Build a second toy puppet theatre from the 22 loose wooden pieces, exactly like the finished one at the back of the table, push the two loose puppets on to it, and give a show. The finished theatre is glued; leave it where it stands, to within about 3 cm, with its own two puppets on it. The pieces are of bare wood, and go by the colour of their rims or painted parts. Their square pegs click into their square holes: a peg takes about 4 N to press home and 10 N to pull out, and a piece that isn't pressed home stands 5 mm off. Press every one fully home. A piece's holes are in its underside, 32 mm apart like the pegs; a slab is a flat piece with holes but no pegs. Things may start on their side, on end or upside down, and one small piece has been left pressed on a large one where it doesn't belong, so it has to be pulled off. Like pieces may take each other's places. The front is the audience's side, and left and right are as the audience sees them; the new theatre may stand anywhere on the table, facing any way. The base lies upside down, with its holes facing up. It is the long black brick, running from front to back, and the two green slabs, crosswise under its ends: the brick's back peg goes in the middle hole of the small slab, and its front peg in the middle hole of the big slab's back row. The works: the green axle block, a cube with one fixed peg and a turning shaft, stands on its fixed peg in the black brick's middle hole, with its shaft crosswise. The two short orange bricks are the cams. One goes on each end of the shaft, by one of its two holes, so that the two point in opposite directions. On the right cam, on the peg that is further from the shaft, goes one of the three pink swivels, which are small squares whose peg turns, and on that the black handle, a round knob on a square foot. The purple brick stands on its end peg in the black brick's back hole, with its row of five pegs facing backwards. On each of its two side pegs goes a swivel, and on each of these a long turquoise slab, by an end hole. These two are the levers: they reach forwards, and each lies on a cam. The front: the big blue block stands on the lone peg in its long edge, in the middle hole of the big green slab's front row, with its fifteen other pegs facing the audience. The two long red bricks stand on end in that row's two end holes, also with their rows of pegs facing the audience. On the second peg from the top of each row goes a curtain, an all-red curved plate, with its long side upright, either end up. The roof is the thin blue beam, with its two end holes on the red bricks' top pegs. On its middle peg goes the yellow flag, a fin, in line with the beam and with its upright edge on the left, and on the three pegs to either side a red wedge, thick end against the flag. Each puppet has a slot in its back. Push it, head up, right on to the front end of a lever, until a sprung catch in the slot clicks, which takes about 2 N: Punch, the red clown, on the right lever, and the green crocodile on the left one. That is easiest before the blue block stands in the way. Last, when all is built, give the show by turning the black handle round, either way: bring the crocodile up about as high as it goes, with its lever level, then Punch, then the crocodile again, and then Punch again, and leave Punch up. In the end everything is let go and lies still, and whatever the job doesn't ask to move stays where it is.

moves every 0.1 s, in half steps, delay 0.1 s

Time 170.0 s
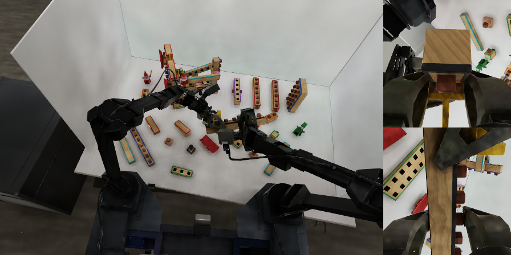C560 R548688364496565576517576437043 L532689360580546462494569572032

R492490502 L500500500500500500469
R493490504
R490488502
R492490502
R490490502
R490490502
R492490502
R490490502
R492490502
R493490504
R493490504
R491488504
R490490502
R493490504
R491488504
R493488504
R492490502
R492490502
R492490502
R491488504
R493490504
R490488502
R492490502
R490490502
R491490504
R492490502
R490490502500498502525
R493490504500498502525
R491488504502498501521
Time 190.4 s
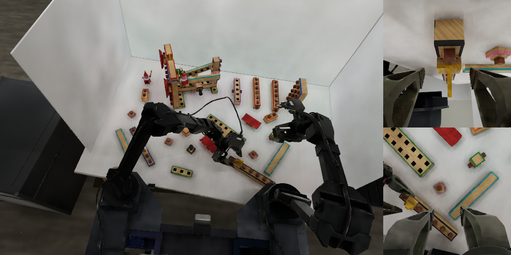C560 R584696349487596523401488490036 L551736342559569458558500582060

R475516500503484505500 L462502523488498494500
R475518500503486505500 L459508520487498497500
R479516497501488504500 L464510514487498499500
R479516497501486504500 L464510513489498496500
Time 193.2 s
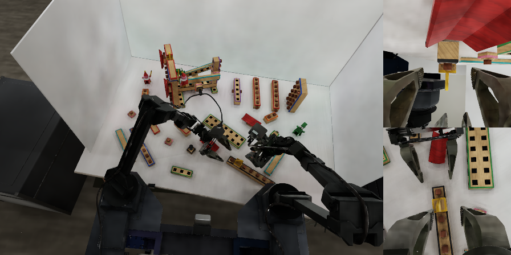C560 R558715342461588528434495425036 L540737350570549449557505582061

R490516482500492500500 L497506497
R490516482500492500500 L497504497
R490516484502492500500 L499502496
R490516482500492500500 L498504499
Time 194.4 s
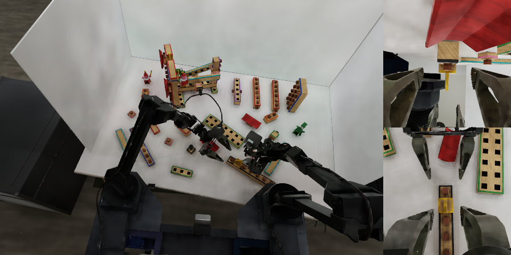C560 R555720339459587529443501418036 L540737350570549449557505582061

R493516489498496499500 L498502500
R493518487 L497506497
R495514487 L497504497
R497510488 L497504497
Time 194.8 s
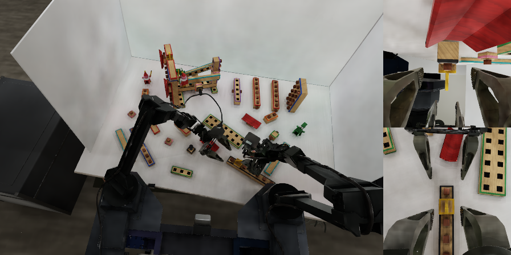C560 R554721339460587529444502417036 L540737350570549449557505582061

R497508488 L497504497
R498506490 L498504499
R498506490 L496504499
R498506490 L497506497
R500506490 L495506497
R497506488 L498504499
R498506490 L498504499
R500506490 L496504499
R499508488 L498504499
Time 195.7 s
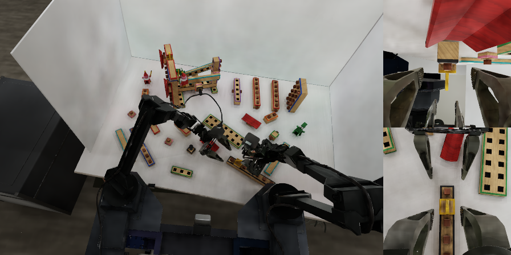C560 R554722338460587529445502417036 L540737350570549449557505582061

R499508488 L496504499
R498506490 L496506499
R500506490 L496506499
R498506492 L496504499
R500506490 L496504499
R500506492 L498504499
R499506488 L498504500
R498504492 L498502499
R500506490 L497504497
R500506492 L498504499
R500506492 L498504499
R500506490 L497504497
R500506492 L497504497
R498506492 L497502497
R500506492 L498504499
R498506490 L504514493499498502500
R498504492 L512520489497498503500
R498506492 L512520489497498505500
R498506490 L516518488
R500506490 L516518488
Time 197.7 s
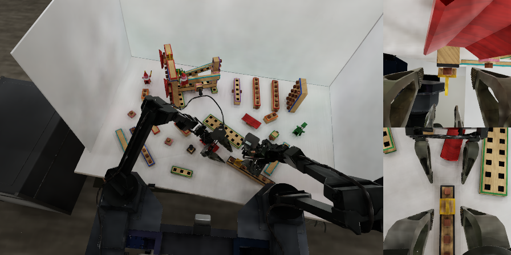C560 R554722338460587529445502417036 L542739348570550449556506583062

R498504490 L516518488
R500506490 L510514489
R498504492 L511512493
R500506490 L508514492
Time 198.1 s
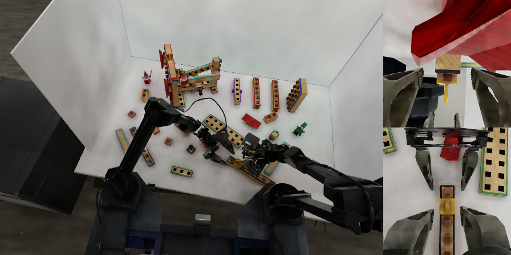C560 R554722338460587529445502417036 L545741346570550449556507583062

R498504490 L510514491
R500506492 L508514492
R498504492 L508512492
R498504492 L504510493
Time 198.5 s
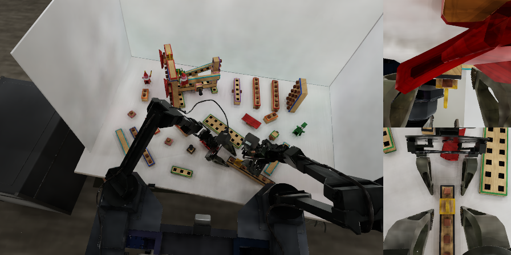C560 R554722338460587529445502417036 L547742345570550449555507583062

R498504490 L503510493
R500506492 L505508497
R498504492 L507510494
R500506490 L507510494
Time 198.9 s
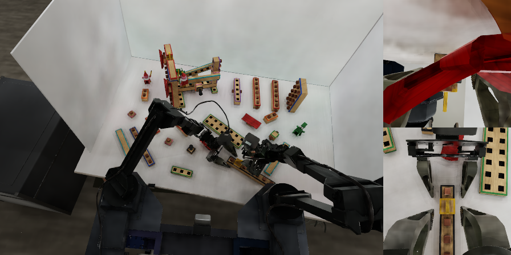C560 R554722338460587528445502417036 L548743344570550449555507583062

R500504492 L504512493
R498506490 L504510493
R498506490 L504510493500500500500
R498506490 L505508495
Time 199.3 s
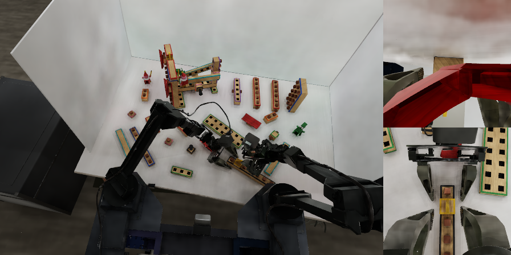C560 R554722338460587529445502417036 L550744343570550449555507583062

R498506490 L504510493
R500506490 L504510493
R498506490 L504512493
R500506490 L503508495
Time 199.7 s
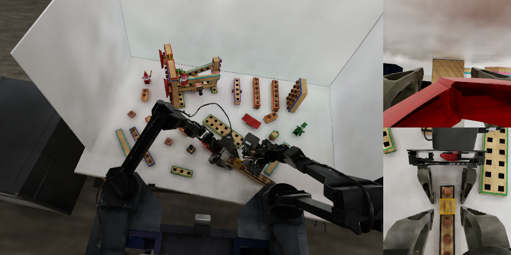C560 R554722338460587529444502417036 L551745343570550449555507583062

R500504492 L501506496
R498504492 L498506499
R500508490 L498504500
R500506490
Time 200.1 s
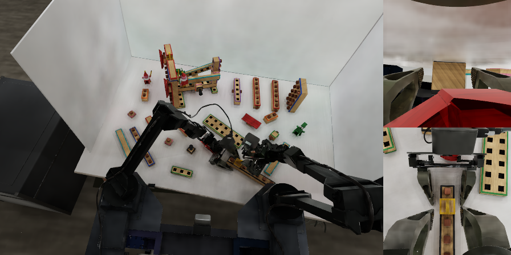C560 R554722338460587529445502417036 L551746342570550449555507583062

R498504492 L498504499
R498504490
R500506490
R500506492
R501504494
R500506490
R500506490
R498504492
R498506490
R498506490
R498504492
R500506490
R498504490
R500504492
R500504492
R498504492
R498504492
R498506490
R498506490
R498504492
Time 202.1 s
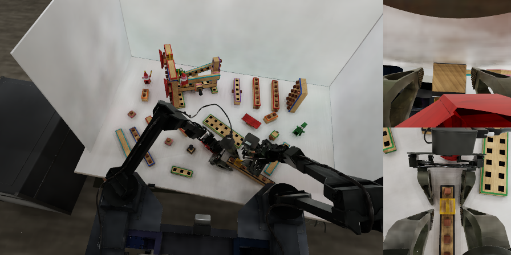C560 R554722338460587528445502417036 L551746342570550449555507583062

R500506490 L500498500502502500460
R498504492 L500500500500500500460
R500506492 L500498500500500500460
R500506492 L502498500500500500469
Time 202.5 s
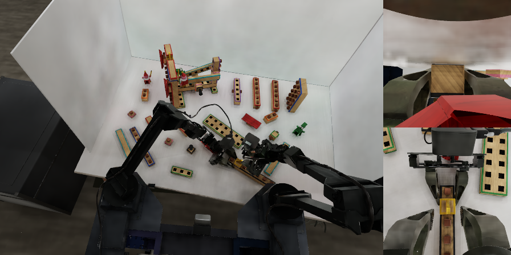C560 R554722338460587529445502417036 L551746342570550449555507583032

R500506490 L500498500500500500469
R498506490 L498500499500502500469
R500506490
R498504492
R498506490
R500506490
R498504490
R500506490
R500506490
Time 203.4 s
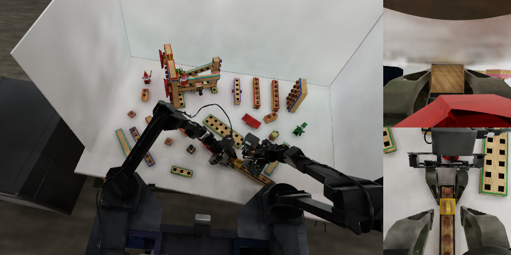C560 R554722338460587529445502417036 L551746342570550449556506583032

R500506492
R498504492
R500504492
R500506490
R498504492
R500506490
R498506490
R498506490
R498506490
R500504492
R500506490
R500504492
R500506490
R498506490 L502498501
R500506492
R500506492
R498504490
R500506490
R500512492494502501500
R500520490493506504500
R500524490491508504500
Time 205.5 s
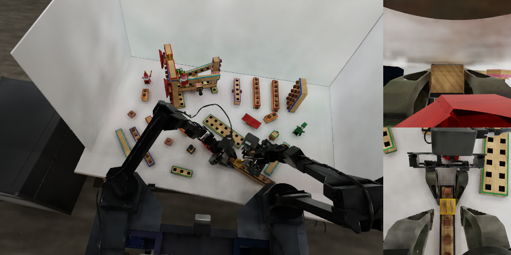C560 R554722338459587528445501417036 L551746342570550449556506583031

R500526490490510502500
R495530495492506502500
R491530498
R491524496
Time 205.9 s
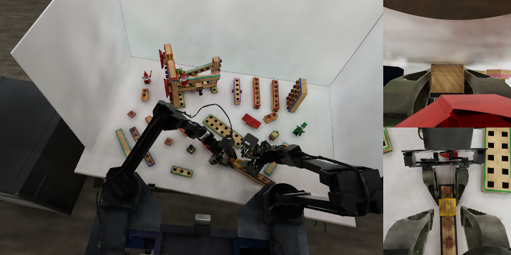C560 R554726339459587527442498419036 L551746342570550449556506583031

R489520496
R489518498
R489518498498500500500
R489516498
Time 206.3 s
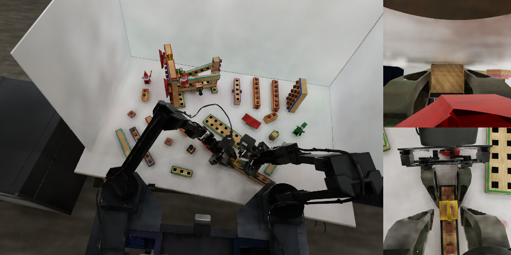C560 R552730339459588526441497419036 L551746342570550449556506583031

R494510501
R492510502500500502500
R492510508
R492508502
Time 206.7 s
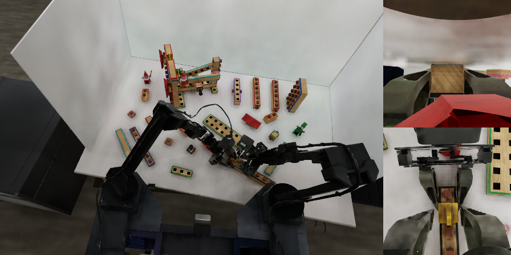C560 R551732340459587527442498419036 L551746342570550449556506583031

R496504499
R496500499
R497500497
R497500497
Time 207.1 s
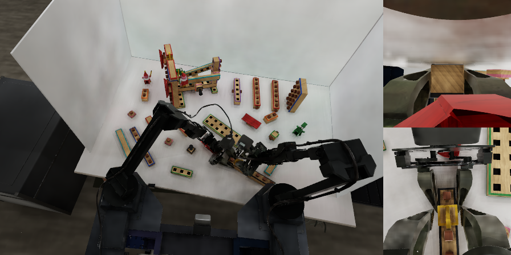C560 R551733341459587527441498419036 L551746342570550449556506583031

hold
R495500497
R495500497
R497500497
R497500497
hold
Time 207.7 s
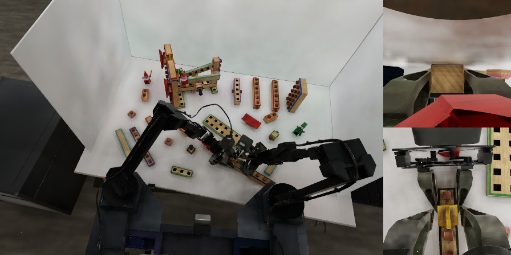C560 R551733341459587527441498419036 L551746342570550449556506583031

R497500497
hold
R497500497
R497500497
R498500499500500500464
R497500497500500500464
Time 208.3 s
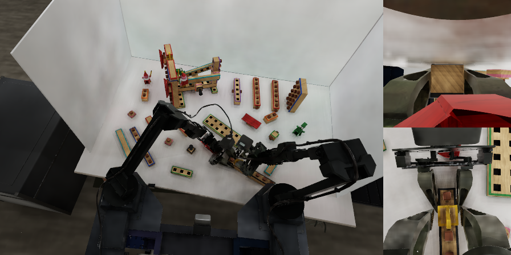C560 R551733341459587527441498419029 L551746342570550449556506583031

R499500496500498500479
R499500496500500500495
R499500496500500500495
R499500496500500500495
R499500494
R499500494
R497500497
hold
R499500496
R499500496
R499500496
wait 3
R497500497
R499500494 L495508495499500502490
R499500496 L488520493497500507490
R499500496 L488518493
R497500497 L483526488498502509490
R499502494 L476536485496500511490
L478536485496500511490
R498496500 L478532487498502509490
R497492505503502503495 L478532487498502511490
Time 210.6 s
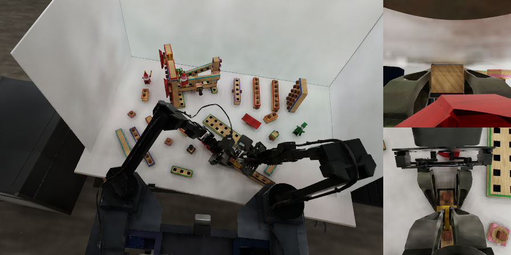C560 R551733341460587527442498419005 L551746342569550449556506582031

R493488506 L478532487498500511490
R494486510505502505495 L478532487498500509490
R494484510503502505495 L479532489498500509490
R491482514503502505495 L478534487498502511490
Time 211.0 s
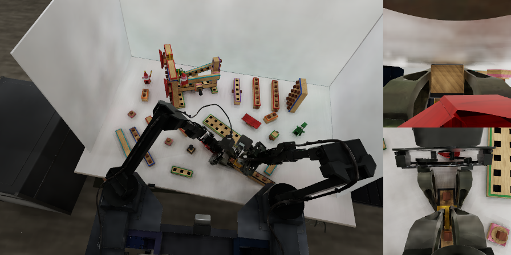C560 R551733341460587527442499418005 L551746342570550449556506583031

R491480514506502507495 L479532489498502511490
R490478521508504506495 L477532489498502511490
R490470521508504506495 L479532490500502508490
R490464519508504506495 L479532489500502508490
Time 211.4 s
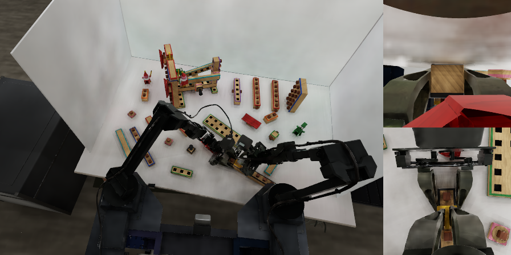C560 R551732340460588526442498419005 L551746341570550448556507582031

R492462518507502504495 L477536489500502510490
R490458521508502506495 L476540493500500510490
R492468518505502505495 L477534491500502510490
R499482504 L478532493500500508490
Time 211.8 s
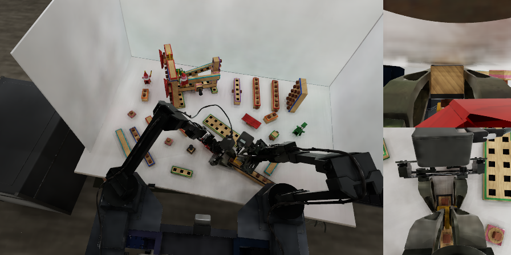C560 R550727342458586529440498420005 L551746341569550448556507582031

R504486499 L478532493500502508490
R504490499 L478534493500502508490
R502492501500500500495 L480528494500502508490
R504494501 L483524496501502506490
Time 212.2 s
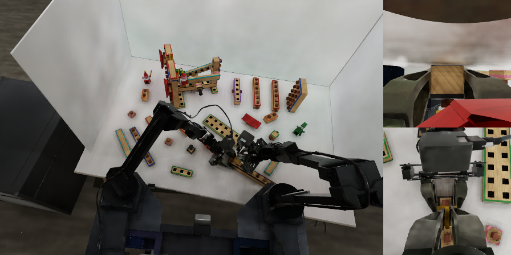C560 R550725342458586528441498419005 L551746341569550448556507582031

R504492501 L483522498501500506490
R504494501 L483522498499500506490
R505492503500502498495 L487518499
R504496501 L487516499
